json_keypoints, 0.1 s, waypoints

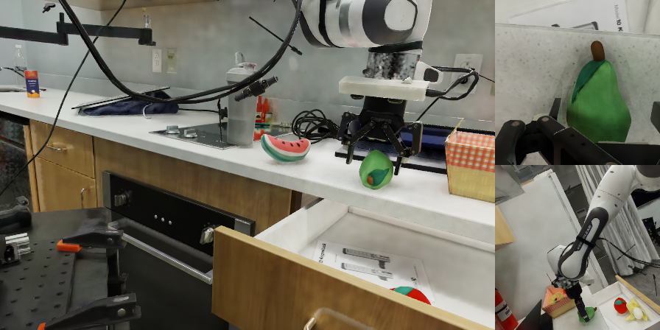R 687 34 30, -1 3 -100, -57 82 3, 88. Camera 211 -474 203, 37 89 -26, 93 -37 6
{"arm": {"points": [688.1, 30.1, 149.5, 717.5, -10.1, 27.7, 655.7, 78.5, 31.5]}}

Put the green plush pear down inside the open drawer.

{"arm": {"points": [696.2, 31.3, 143.6, 717.0, 4.6, 23.5, 676.9, 59.9, 23.7]}}
